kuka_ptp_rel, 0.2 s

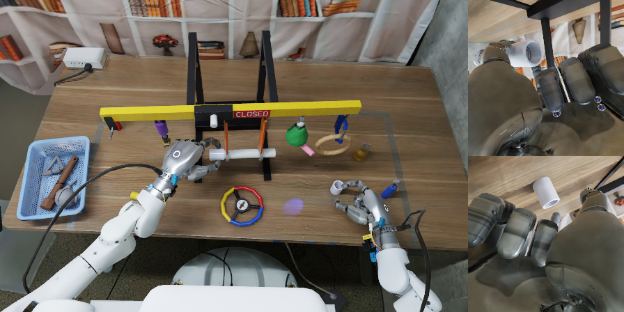R joints -102 -48 6 -110 -1 7 -22, 415 -313 68, 49 59 -64, -78 63 -1, 41, tips -58 -135 237, -56 -184 236, -27 -142 137, -6 -144 132, 16 -145 128. L joints 65 48 28 -113 40 1 22, 497 54 150, 42 -61 -67, 87 6 49, 31, tips -49 149 227, -48 191 228, -21 153 128, -1 156 123, 20 157 118. Camera 0 -1 1015, 50 1 -87, 2 -100 0

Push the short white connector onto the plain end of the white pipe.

R: PTP_REL {A1 1.66, A2 -0.91, A3 -0.17, A4 0.83, A5 0.62, A6 -1.68, A7 1.59}
R: GRIP(43.9)
L: PTP_REL {A1 0.26, A2 -0.10, A3 0.02, A4 -0.28, A5 0.08, A6 0.37, A7 0.00}
L: GRIP(13.0)
